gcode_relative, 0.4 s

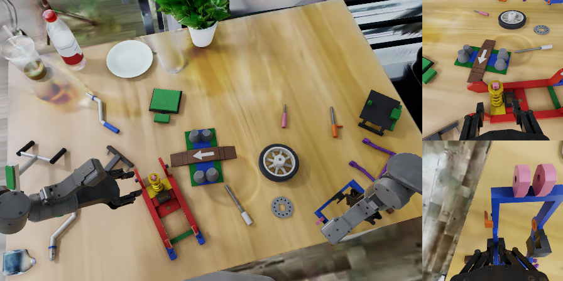R 349 -313 60, 5 -6 -100, 73 68 -1, 7. L 346 235 120, 46 -72 -52, -84 -54 -1, 44. Camera 123 25 878, 43 4 -90, 10 -100 0

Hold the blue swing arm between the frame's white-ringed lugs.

T1 G91 G1 X1.3 Y1.3 Z0.3 A0.1 B0.0 C0.1 S0.0
T2 G91 G1 X0.0 Y0.0 Z0.0 A0.0 B0.0 C0.0 S43.0
